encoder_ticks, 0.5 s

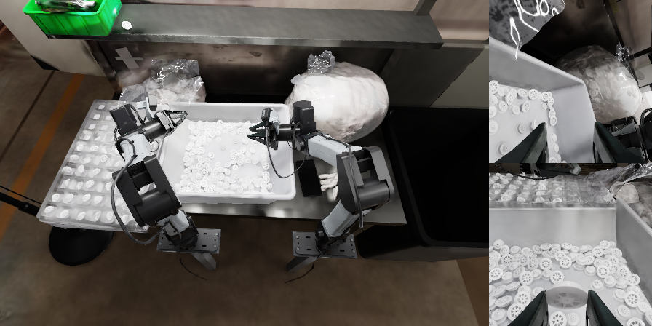R joints 17 94 51 13 -63 -31, 329 26 186, 12 96 -23, 99 -11 6, 27. L joints 32 85 53 -12 73 -19, 361 265 225, 68 -70 -20, -22 -45 86, 32. Camera -178 38 901, 48 1 -88, 4 -100 0
2245,3119,2625,2198,1336,1698,27,2413,3012,2651,1917,2882,1828,32

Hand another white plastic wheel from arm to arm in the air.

2236,3103,2595,2259,1304,1787,24,2268,2961,2565,1997,2898,1621,33
